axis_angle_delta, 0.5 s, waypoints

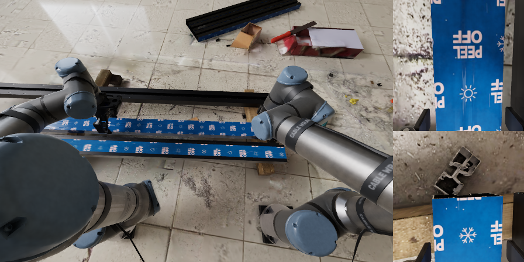R 385 -273 90, -16 1 -99, -99 0 16, 86. L 388 410 102, -16 1 -99, -99 0 16, 86. Camera 72 11 774, 41 1 -91, 3 -100 0

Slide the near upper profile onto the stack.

right position: 0.1 0.0 2.5; rotation: -0.08 -1.00 0.00 0.5; gripper: 8.6
left position: 0.1 0.0 2.5; rotation: -0.15 -0.91 -0.39 0.3; gripper: 8.6
